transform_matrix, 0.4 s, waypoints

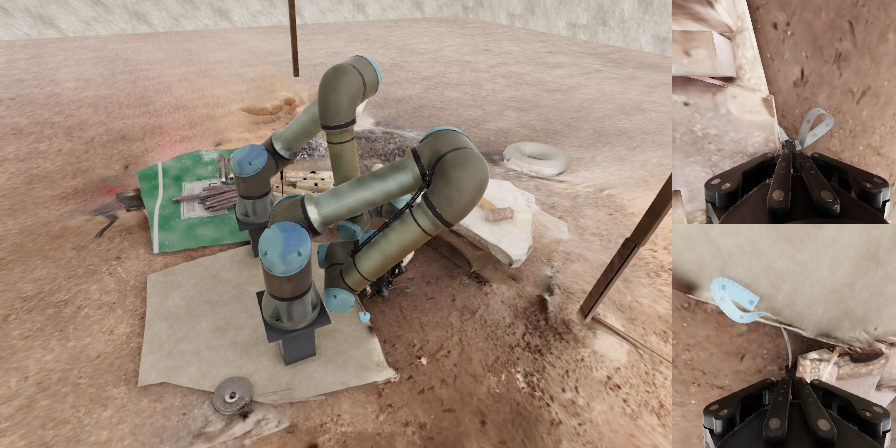R 310 -121 -172, 20 24 -95, -30 94 17, 0. L 374 -99 -170, -14 -21 -97, 29 -94 16, 0. Camera -105 -828 732, 29 74 -60, 93 -36 0
right matrix: -0.934 -0.296 0.201 0.310 -0.247 0.940 0.235 -0.121 -0.259 0.170 -0.951 -0.172; gripper: 0.000
left matrix: 0.945 0.294 -0.142 0.374 0.261 -0.941 -0.213 -0.099 -0.197 0.165 -0.967 -0.170; gripper: 0.000

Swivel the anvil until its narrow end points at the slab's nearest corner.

right matrix: -0.933 -0.299 0.201 0.313 -0.248 0.938 0.243 -0.124 -0.262 0.177 -0.949 -0.150
left matrix: 0.944 0.298 -0.142 0.378 0.266 -0.942 -0.206 -0.103 -0.195 0.157 -0.968 -0.150
